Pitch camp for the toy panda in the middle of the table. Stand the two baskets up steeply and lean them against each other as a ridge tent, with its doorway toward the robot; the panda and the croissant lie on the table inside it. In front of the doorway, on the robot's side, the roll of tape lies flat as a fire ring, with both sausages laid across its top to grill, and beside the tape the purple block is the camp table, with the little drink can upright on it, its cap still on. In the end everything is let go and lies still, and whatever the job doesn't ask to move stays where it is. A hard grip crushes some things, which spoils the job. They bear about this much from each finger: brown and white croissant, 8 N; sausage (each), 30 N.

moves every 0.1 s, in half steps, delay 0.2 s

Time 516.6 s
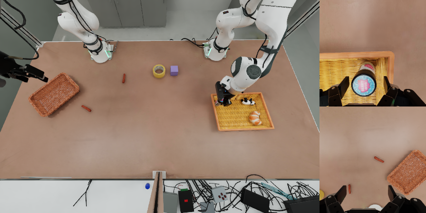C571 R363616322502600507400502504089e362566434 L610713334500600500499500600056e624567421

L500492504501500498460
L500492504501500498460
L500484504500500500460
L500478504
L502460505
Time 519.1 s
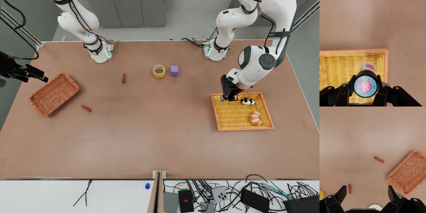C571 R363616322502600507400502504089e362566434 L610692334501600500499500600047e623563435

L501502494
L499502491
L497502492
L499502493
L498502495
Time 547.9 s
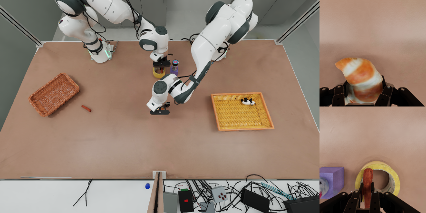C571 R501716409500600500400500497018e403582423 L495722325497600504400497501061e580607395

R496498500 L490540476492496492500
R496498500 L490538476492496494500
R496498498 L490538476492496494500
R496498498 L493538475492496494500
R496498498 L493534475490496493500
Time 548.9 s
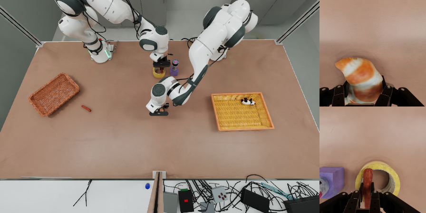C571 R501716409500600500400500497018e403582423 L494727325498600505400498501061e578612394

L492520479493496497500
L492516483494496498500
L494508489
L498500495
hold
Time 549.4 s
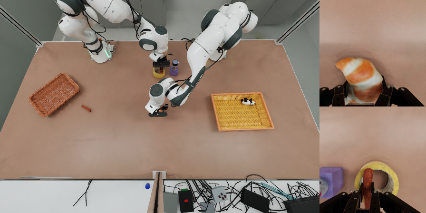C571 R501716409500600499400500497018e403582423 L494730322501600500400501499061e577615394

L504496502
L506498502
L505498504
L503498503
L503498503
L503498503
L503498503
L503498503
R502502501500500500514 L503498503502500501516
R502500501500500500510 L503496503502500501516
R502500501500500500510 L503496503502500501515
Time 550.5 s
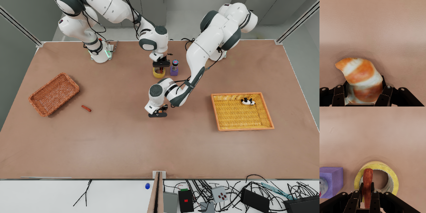C571 R501716409500600499400500497018e403582423 L493730322500600500400500498062e576616394

L503496503
R502494501 L503490503
R502486501 L503482503
R497470497500498500500 L502460505
R492456494 L502440505
R474452485503494499510 L506422507
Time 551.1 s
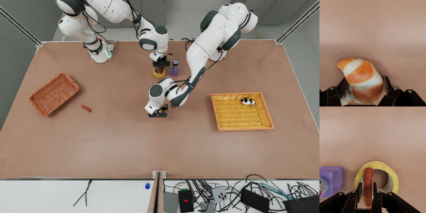C571 R501715409500600499400500497028e402581423 L493729321500600500400500498076e577615394

R458454480503492499510 L511412509
R436468473504486500509 L528422512502496501482
R420482468504484500500 L545436517504494502482
R412492467504482500500 L569460523504490502483
R413496465503482497500 L585478525506486502500
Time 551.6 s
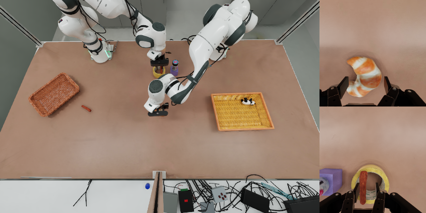C571 R495708405499600498400499493038e397577425 L495717320501600498400501497067e579609395

R416498467504482495500 L593488526505482504500
R419498466502482494500 L596490525504482506500
R422498465502482494500 L598490526504480506500
R422498465503482493500 L597488528502480505500
R424496464501482492500 L596486525502480505500
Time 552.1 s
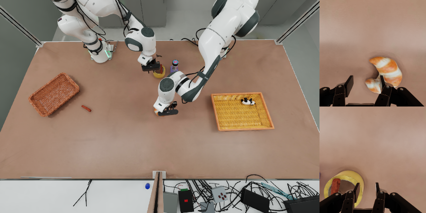C571 R477709396497600499402497482038e388572429 L512713320502600499401502488058e588597397

R422496463501482492500 L596484525500480504500
R423496461501482494500 L594484525500480504500
R423494461499482493500 L593484522499480506500
R426494460499482493500 L593484522499480506500
R427494458499482493500 L592484519499480506500
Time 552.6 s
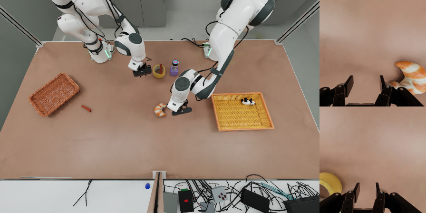C571 R460710388497600500404497472038e383569433 L531713322503600500403503477058e596587401

R426494455499482493500 L592484519499480506500
R426494454499482493500 L590484519499480506500
R427496452499482493500 L588484518499480506500
R427496452497482492500 L588482518499482506500
R427496452498482490500 L587482515499482508500
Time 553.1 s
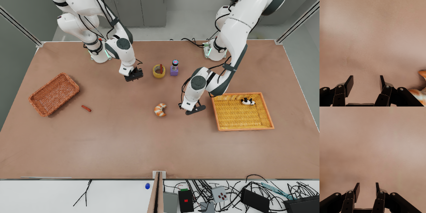C571 R446711381496600501407497463038e379567436 L547712323503600501405503468058e603581405

R426494454498482490500 L587482515497482507500
R424494453497482492500 L588482513497482507500
R425494451496482494500 L588482513498484506500
R427494452496482494500 L586482513497484507500
R428496450497482492500 L584482512497484507500
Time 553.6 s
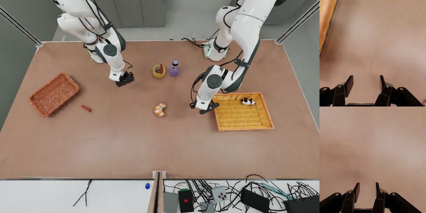C571 R428712372497600501412498452038e375566437 L567711325503600501411504455058e609576410

R428496450497480492500 L585482510497486507500
R428496450497480492500 L587482511497486507500
R428496450497482492500 L586482508497486507500
R428496450497482492500 L586482508497486507500
R428496450496482494500 L584484507497486507500
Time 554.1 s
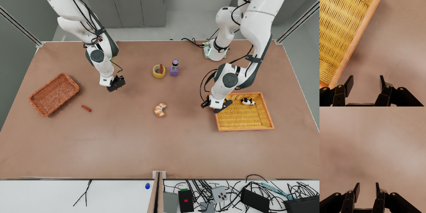C571 R413713363497600501418498443038e372566437 L585710326503600502416504445058e615572414

R428498450496482494500 L584484507495486507500
R429500448496482494500 L584486507495486507500
R428502445496482494500 L585486505495486507500
R427504443496480494500 L583486505495486507500
R425506440498480495500 L584484503495486507500
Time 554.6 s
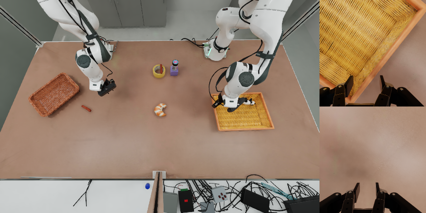C571 R397713356498600501424499435038e369566435 L604710327503600502423504436058e620570416

R427508436498480495500 L584484503495486507500
R429510433498480495500 L584484503495486507500
R429514431498480495500 L584484503495486507500
R428518430500480496500 L584486501493486506500
R426520429500480496500 L584486501493486506500
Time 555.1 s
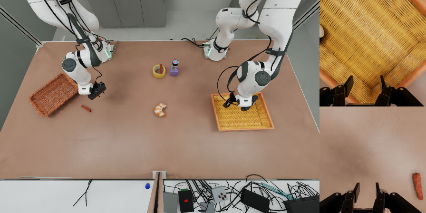C571 R383712350498600500430499428038e366566434 L620710328503600503430504429058e623569418

R424520429500478496500 L582486500493486506500
R422520428501478498500 L582486500493486506500
R419520429501478498500 L583484498493486506500
R418522428501478498500 L585484499493486506500
R416522432501478498500 L586484497493486506500
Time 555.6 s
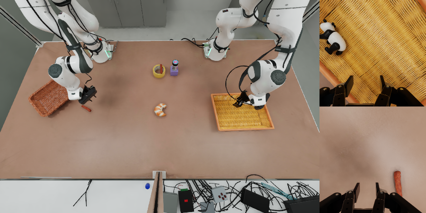C571 R367712340500600499439499421038e362568428 L639710330503600503439504421058e628569419

R421522436502480501500 L585484495493486506500
R427520441502482501500 L586486493494486504500
R444518448502484501500 L585486488494486504500
R458518456502486501500 L587486485494486504500
R473516467502488501500 L560488482494492504500
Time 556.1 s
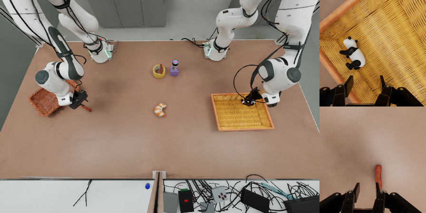C571 R354713333500600499445499416038e358570422 L655709332502600503447504415058e631569419

R482516475502490501500 L556492480494492504500
R487514479502492501500 L552494481496492505500
R489512480502492501500 L552496479496492505500
R489512480502494501500 L542498479497496503500
R489512480502494501500 L537502479498498504500
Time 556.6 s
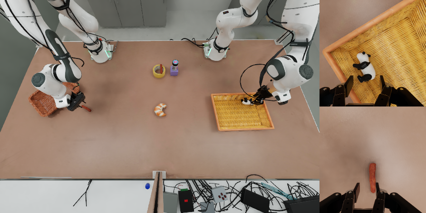C571 R351714330500600499447500415038e357571419 L668707333502600501455502411058e634569420

R490512483 L532504477498498504500
R494512489 L532506477
R499508493 L532506477498498504500
L529506478
R504496502 L523504477
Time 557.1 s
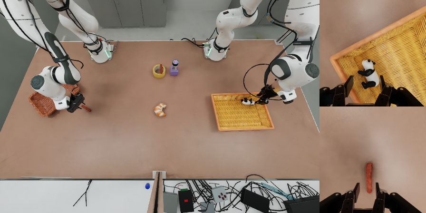C571 R349716328500600500450500414038e356573417 L674707334502600501458502409058e635569419

R504494502 L523504477498500504500
R503494503 L523502477
R503494503 L523502477498500504500
R502494505 L519504476
R500494504 L515504476
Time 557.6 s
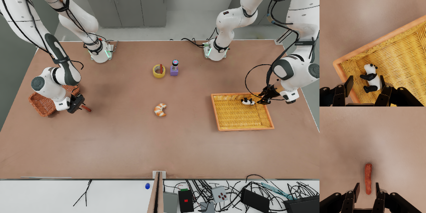C571 R350716327500600500450500413038e356573416 L677707334502600502459502409058e636569419

R500494504 L510504476
R498494504 L508504477
R500494504 L508504477
R500494504 L508504482
R500496504 L505504487
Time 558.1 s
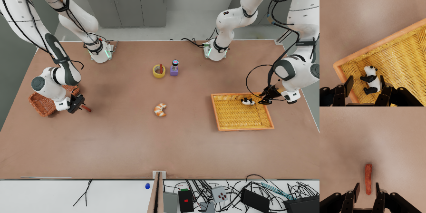C571 R350716327500600500450500413038e356573416 L678707333501600501459501409058e637570418

R502498505 L503502493
R502500505
R502502505
R500502504 L497498503
L497498503
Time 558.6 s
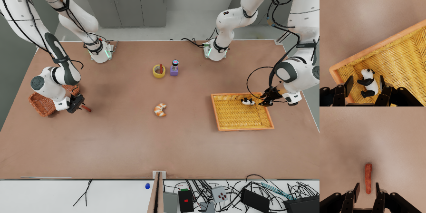C571 R350715328500600500450500413038e356573417 L679708330500600501459501409058e637571415

L498498504
L498498504
L498498504
L497498503
L497498503
L497498503
R501508498 L496504505
R501516498 L493510506
R502534496 L492528509
R501550494 L489544511497502501500
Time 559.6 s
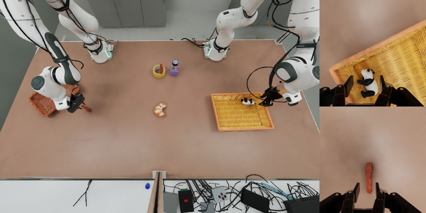C571 R350716328500600501450501413038e356573416 L679708331500600501459501409058e637571415

R501564492 L490562509
R500576489 L491578505
R501572487 L494578499
R500564485 L497574497
R500548485 L501558494
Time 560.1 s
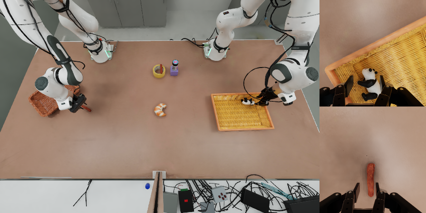C571 R350722330500600500450500414038e355574414 L677717333499600501458500409058e637573413

R499536482 L503544493
R500526480 L504528491
R500522480 L504520491
R500520480 L505512489
R500520480 L505510489
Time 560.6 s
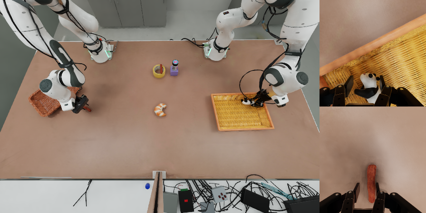C571 R350726330501600500450501414038e355576411 L677724334499600501458501409058e638576408

R498520480 L503510488
R498520480 L503510488
R499520482 L502510490
R500516485 L502508494
R500510489500500500475 L502506494500502500460
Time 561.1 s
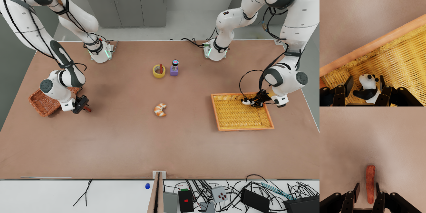C571 R350727329500600500450500414038e354577410 L677724333499600500458500409058e639576407

R500504496500500500475 L502502496500502500460
R498498499500500500476 L502500496500500500460
R499494502500500500492 L501498498500500500460
R498494504500500500494 L500498500500500500460
R500494504500500500494 L499498502500500500460
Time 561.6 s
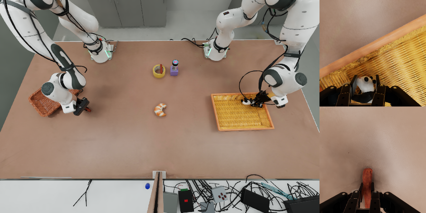C571 R350729327500600500450500414019e354579407 L677725332500600500458500409041e639577407

R500494504500500500494
R500494504
R500494504
R500494504
R500494504
R500494504
R500494504
R500494504
R499496506
R501490507 L499492502
R501486507 L499484502
R501470507 L499466502
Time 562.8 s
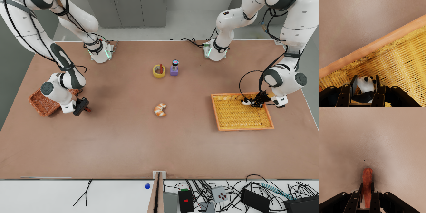C571 R350729327500600500450500414019e354578408 L677725332500600500458500409041e639577407

R501456507 L499446502
R501446507 L498422504
R503440508 L499402506
R505452509 L499408508
R507468509 L499424513
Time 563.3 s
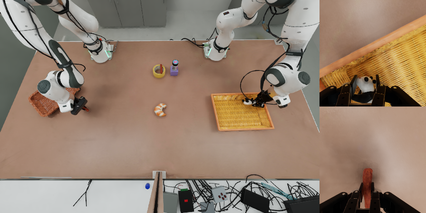C571 R349722327499600499450499414019e355576412 L677719331498600499458498409041e638575409

R509484510 L498444514
R509494508 L499460517504500495490
R508498506 L499468517505500493490
R508498506 L499474517505500493490
R507498503 L500472515504498495490
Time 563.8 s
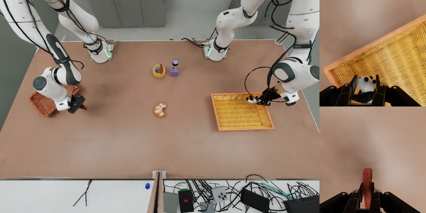C571 R349717327498600499450498413019e356573416 L677710330498600498457497410041e637571415

R507498503 L500468515504498495490
R507498503 L500470515504498495490
R507500503 L500472515504498495490
R507500503 L500476515504498495490
R507500503 L500480515504498495490
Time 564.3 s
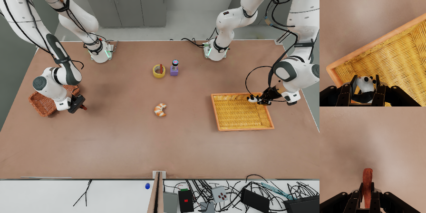C571 R349717327498600499450498413019e356573416 L677708331498600498457497410041e637570417

R504498502 L501482513504498495490
L501484513504498495490
L500484511504498495490
L499488508
L499494508
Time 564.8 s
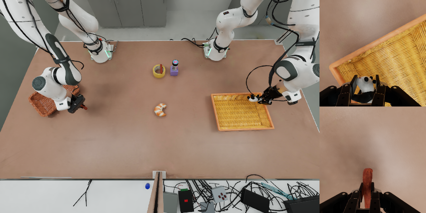C571 R350717328500600500449500414019e356573416 L678706332499600500457499410041e637570418

L499500506
L500504504
L499504502
L500504500
hold
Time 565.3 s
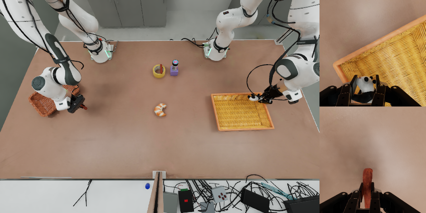C571 R350717328500600500450500414019e356573416 L677705333500600501457501410041e636569419

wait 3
R507500503 L493500497
R515500506500502500490 L486500498498502499490
R532498518500506500490 L465500500498508499490
R547498528500510500490 L447500502498512499490
R565494541499516502490 L424498505497516501490
R578492546497520501490 L411496506497518501490
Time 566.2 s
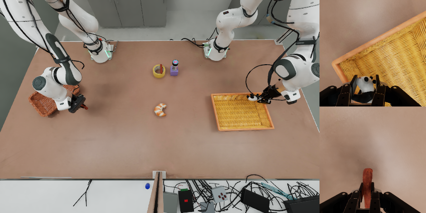C571 R352717329501600501449501414019e357573417 L674706333500600501455501411041e635569420

R587488550497522503490 L405494510497518501490
R587488550495522502490 L404494511498518499490
R586488549495522502490 L404494511498520499490
R584490549495522502490 L407494510498520499490
R582490548495524502490 L407494509497520501490
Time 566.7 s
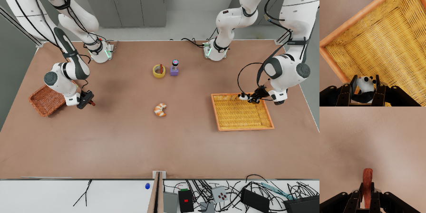C571 R368716338501600502441502419019e361570422 L657706334500600501444501417041e632567423

R582490548495524502490 L409494509497520501490
R583490546493524501490 L409494509497520501490
R584490547493522501490 L409494509500520500490
R584490547493522501490 L409494509500518500490
R584488547493522501490 L408494507498518499490
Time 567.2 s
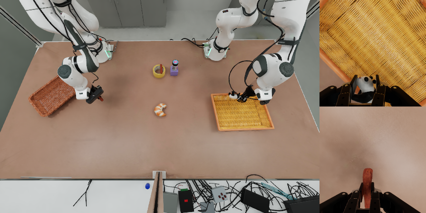C571 R383715347500600503432502426018e366568429 L638706335500600501433500426041e628566426

R583488544494524499490 L408496507497520501490
R583488544494524499490 L410496507497520501490
R584488542494522499490 L410496507499520502490
R584488542493522501490 L410494507500518500490
R585488545493522501490 L408494507500518500490
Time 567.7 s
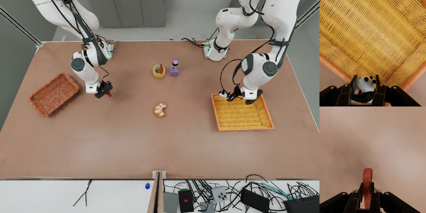C571 R398714356500600503425502434018e369566434 L620706336500600501424500435041e624565427

R585488545494524499490 L408494507498520499490
R585488545494524499490 L408494507500520500490
R585488545494522499490 L409494505499520502490
R585488545494522499490 L410494503499518502490
R584488547494522499490 L409494500499518502490
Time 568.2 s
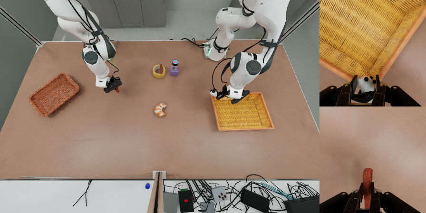C571 R414712365500600502418501443018e372566438 L602706339500600500416500446041e621565428

R584488547496522500490 L406494495500518500490
R584486547496524500490 L404496492500520500490
R585486545496524498490 L402498491500520500490
R588484544496522498490 L402502491502520501490
R591482541496522498490 L402508491504520500490
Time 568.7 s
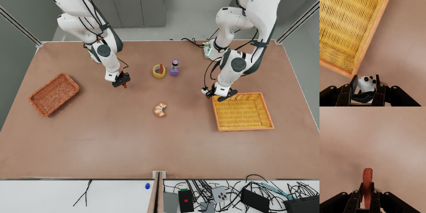C571 R428712375500600501412500453018e375565441 L585704341500600499409499458041e618565428

R594482540496522498490 L400514490504518500490
R594484540498522499490 L399520488504518500490
R596486541497522501490 L396522489504518500490
R596488541497522501490 L394524488506520501490
R597492539499522502490 L394522488506520501490
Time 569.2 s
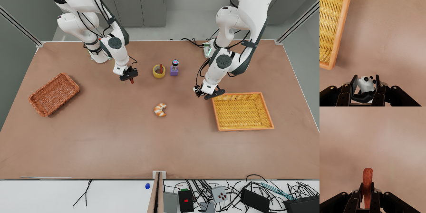C571 R443709384500600500407500464018e377565443 L568704343500600497405499470041e614566427

R597496537499520502490 L394522488506520501490
R600502536500520500490 L394522488507518499490
R603504535500518500490 L394522490507518499490
R604506536500518500490 L392522489505518498490
R604506536500520500490 L390524488504520500490
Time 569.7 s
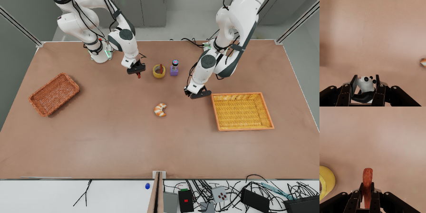C571 R458706394500600499403500475018e380566443 L551705344500600498401500483041e609569422

R606506536500520500490 L389524490506520501490
R605508538500520500490 L391526491506518501490
R605508538500520500490 L391524491506518501490
R604510537500520500490 L391526491506520501490
R603514535500520500490 L389526490507520499490
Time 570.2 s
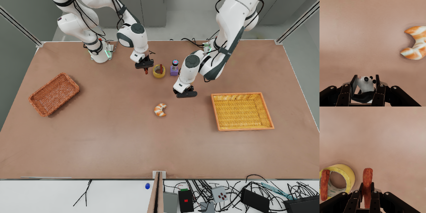C571 R473705402500600500401500486018e384568438 L533705345500600497400500497041e602573417

R590528527499516502490 L388526492507520499490
R581542519499514502490 L388526492507520499490
R560558506499512502490 L388526492506520501490
R546566498500508500490 L388526492506520501490
R534560491498506499490 L391530491506520501490
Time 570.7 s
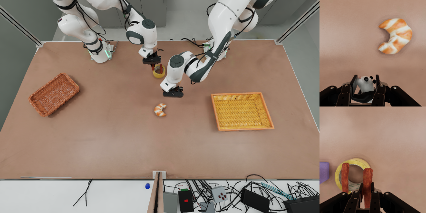C571 R485707410500600500400500494018e390572433 L515706346500600497400500509041e595579412

R531550489496506498490 L395534490506522501490
R531536489495504496490 L411548490506518501490
R532524492495504496490 L424562490507516499490
R532516492495504496490 L448576489507512499490
R530514491495504496490 L464580487509508499490
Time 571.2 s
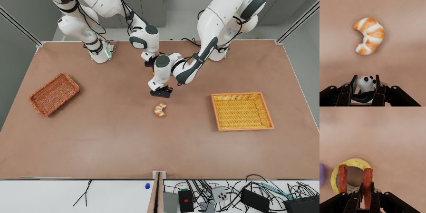C571 R486714410498600502400498495018e394575428 L499709347500600497402501519041e587587408

R528516490495504496490 L478578486506506501490
R527516492494504498490 L483562484506504502490
R524516495 L483552484504504502490
R519514497 L484544487504504502490
R512508498 L483540489504504502490
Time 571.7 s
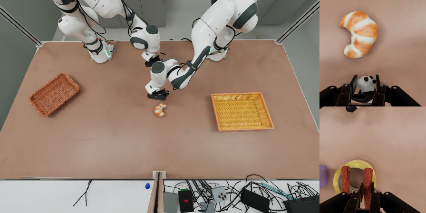C571 R488714409499600500400499496018e395576427 L497719347501600499402501521041e583593404

R504502495 L483540489503504503490
R500498496 L483542489
R497494497 L486538487
R496494500 L486540487
R496496500 L487540490
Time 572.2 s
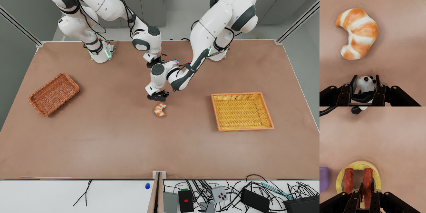C571 R490716409499600500400499497018e397578425 L496722347501600499402501521041e582595403

R496496500 L485534489
R496496500 L485530489
R496496500 L485526489
R496496500 L486524487
R496496500 L486524487
